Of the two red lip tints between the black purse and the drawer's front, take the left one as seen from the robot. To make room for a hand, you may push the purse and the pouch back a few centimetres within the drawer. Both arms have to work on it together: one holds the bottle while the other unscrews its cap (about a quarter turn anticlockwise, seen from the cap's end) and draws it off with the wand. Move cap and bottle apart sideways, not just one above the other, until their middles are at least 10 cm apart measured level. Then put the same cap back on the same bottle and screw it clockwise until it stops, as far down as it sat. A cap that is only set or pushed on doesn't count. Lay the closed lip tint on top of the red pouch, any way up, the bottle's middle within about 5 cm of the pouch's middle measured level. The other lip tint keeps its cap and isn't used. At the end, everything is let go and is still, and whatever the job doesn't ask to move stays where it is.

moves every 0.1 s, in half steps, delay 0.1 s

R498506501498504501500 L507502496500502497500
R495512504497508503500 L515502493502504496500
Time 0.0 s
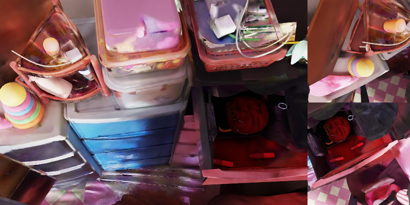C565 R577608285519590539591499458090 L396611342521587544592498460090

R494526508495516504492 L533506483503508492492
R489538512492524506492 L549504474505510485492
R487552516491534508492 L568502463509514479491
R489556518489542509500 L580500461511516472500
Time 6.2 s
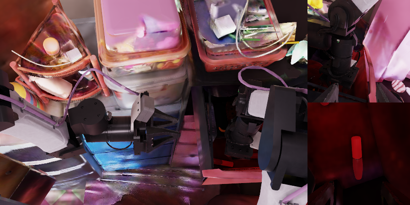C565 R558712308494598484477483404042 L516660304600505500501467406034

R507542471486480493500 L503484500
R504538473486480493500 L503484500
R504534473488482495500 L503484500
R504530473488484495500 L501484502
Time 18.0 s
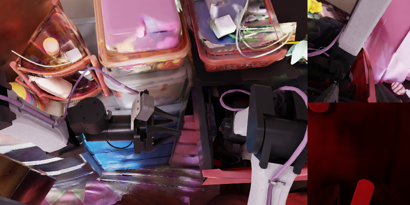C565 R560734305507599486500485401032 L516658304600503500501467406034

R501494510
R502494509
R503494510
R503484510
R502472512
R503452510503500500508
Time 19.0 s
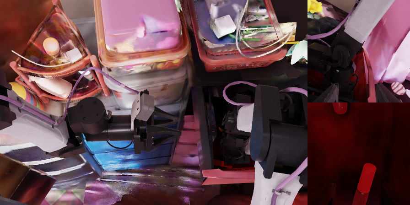C565 R560724308507599490500490400039 L516658304600503500501467406034

R500490484493500501500
R500496487493500501500
R501498489
R502498493
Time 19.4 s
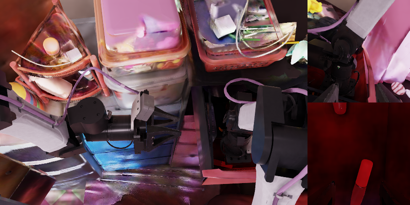C565 R560722307507599489500489401039 L516658304600503500501467406034

R502498496
R502498496
R502498496
R502498496
R502498496
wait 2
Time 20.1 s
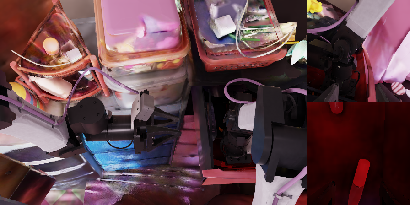C565 R560722306506599488500488401039 L516658304600503500501467406034

hold
R503498503
R501498504
R501498504
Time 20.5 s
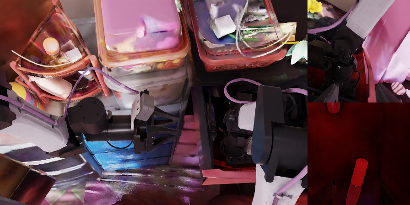C565 R560722306506599487500487401039 L516658304600503500501467406034

R502498506
R502498506
R502498506
R502498506
R502498506
R502498506
R502498506
R502498506
R501500504
R501500504
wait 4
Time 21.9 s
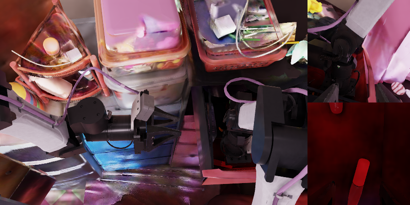C565 R560722306506599487500487401039 L516658304600503500501467406034

hold
R499506498498502501500
R497510497496504501500
R496516495494506502500
R492524488490506503500
R492530478488508505500
R490536469484508506500
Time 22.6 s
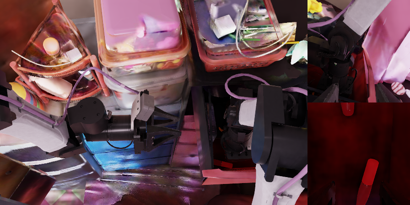C565 R560721310506599489499489401039 L516658304600503500501467406034

R487538466484510506500
R488534471484508506500
R488534471484508506500
R488536471484510506500
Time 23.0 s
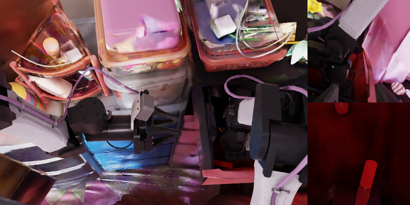C565 R560724309505599485496485401039 L516658304600503500501467406034

R488534471484510506500
R488536468485508505500
R490536467487506506500
R490534467488506505500
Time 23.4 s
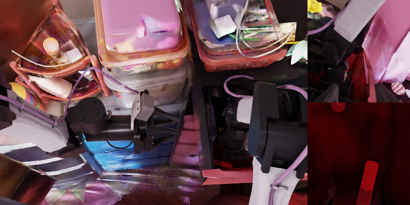C565 R559726308504598482494483402039 L516658304600503500501467406034

R491536471488506505500
R492536472490504503500
R494536474491504502500
R492536470493504504493
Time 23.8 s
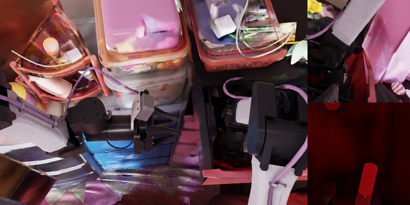C565 R559728308503598481493481402039 L516658304600503500501467406034

R494538474493504504493
R494538474494504502500
R495540473493504504500
R495540475494504502500
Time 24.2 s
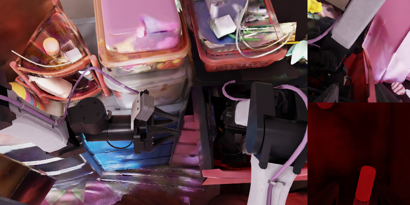C565 R559731307503598480493480402033 L516658304600503500501467406034

R496536477494502502500
R497538479495504504500
R499536480
R499534480
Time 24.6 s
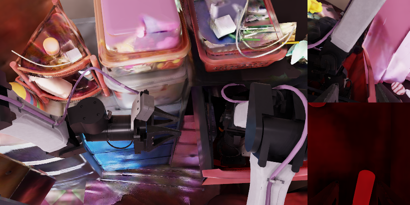C565 R559733306503598479493479402033 L516658304600503500501467406034

R499528480
R497524481
R497524481
R497524481
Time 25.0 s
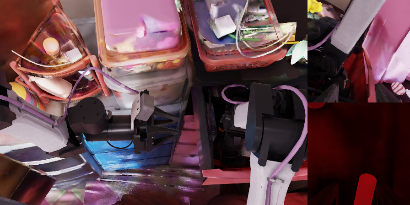C565 R559734306502598479493479402033 L516658304600503500501467406034

R497524481
R496524480
R496524480
R496522480
R500500500500500500500
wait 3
R500504497500500500488
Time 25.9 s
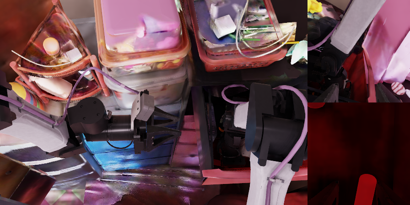C565 R559734306502598479493480402033 L516658304600503500501467406034

R500508497500500500488
R500508497500500500472
R500508497500500500478
R502508499500500500488
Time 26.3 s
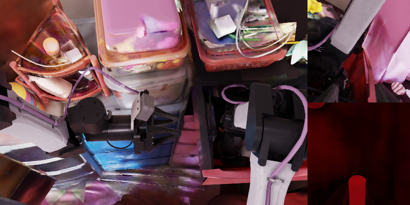C565 R559734306502598479493480402013 L516658304600503500501467406034

R500508497500500500488
R500508497500500500488
R502500496
R503494497
R517488499503496500490
R533482498506494500490
R551480498510490499490
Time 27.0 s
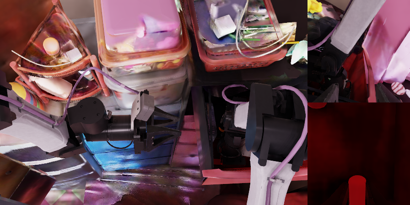C565 R560734306502598480494480402014 L516658304600503500501467406034

R564478504513488500490
R556486513514486498490
R543494516513486497490
R523500512510488497490
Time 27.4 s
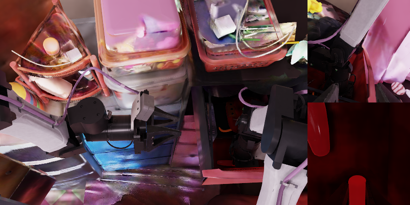C565 R568733305501599484496484401014 L516658304600503500501467406034

R511504507506490498490
R507502502503494497490
R504502499
R505500496499496498514
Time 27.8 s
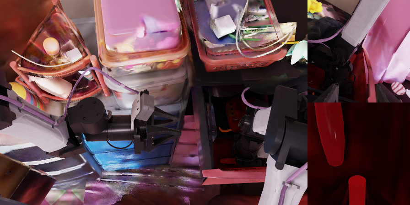C565 R570734307502599488499488401014 L516658304600503500501467406034

R503498495499498498512
R503494495499498498517
R503490495499498498507
R496492493499498498505
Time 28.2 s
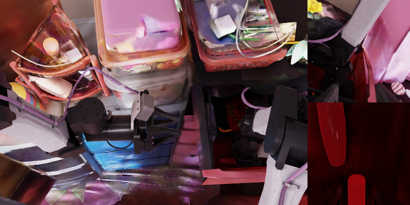C565 R570734307502599488500488401029 L516658304600503500501467406034

R489492493
R476492494499498496500
R468492496
R469492500
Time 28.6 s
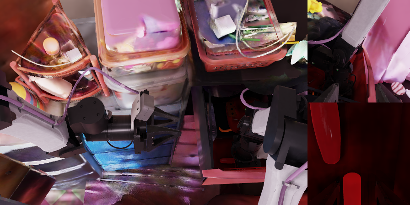C565 R568734306502599487500487401032 L516658304600503500501467406034

R474490504502500493500
R481490506503502492500
R484490503503504492500
R483488504502502493500
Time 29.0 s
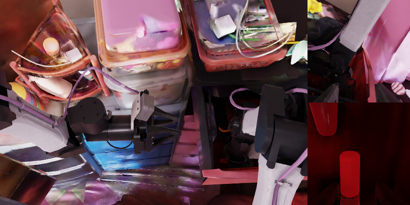C565 R563734306503599486502486401032 L516658304600503500501467406034

R487490503503502495500
R486490502503502495500
R486490502503502495500
R487490500
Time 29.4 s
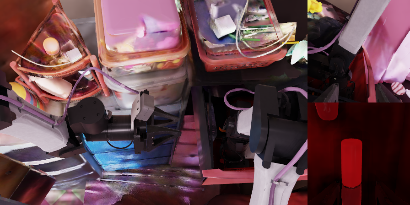C565 R561734306505599487501487401032 L516658304600503500501467406034

R491490502
R496490501
R498490501
R498490501
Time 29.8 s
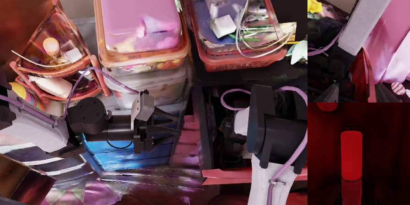C565 R560734306505599487501487401032 L516658304600503500501467406034

R498490501
R498490501
R498490501
R500490503
R501492504
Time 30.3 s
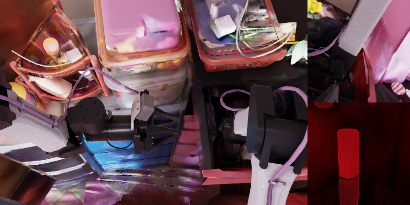C565 R559734306505599487501487401032 L516658304600503500501467406034

R503494503
R503494503
R503494503
R503494503
R503494503
R503494503
R503494503
R503494503
R501496502
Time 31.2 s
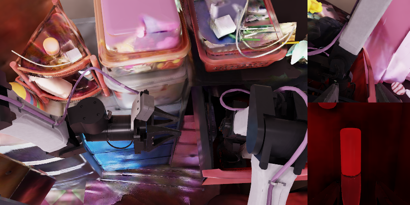C565 R559733306506599488500488401032 L516658304600503500501467406034

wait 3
R502506499
R502510499
R502516499
R502520499
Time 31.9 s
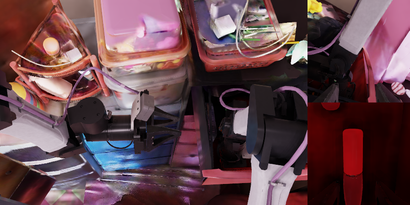C565 R559733307507599489500488401032 L516658304600503500501467406034

R502522496
R500526494
R501530492
R499530490
